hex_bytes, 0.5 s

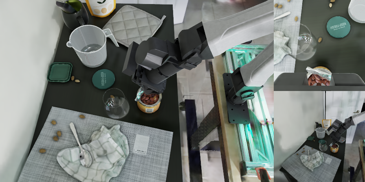R 35 609 314, -52 85 7, 18 3 98, 9. Camera 703, 0 89 46, 100 0 0

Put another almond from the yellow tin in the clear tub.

8029AA67C7917878C8F70
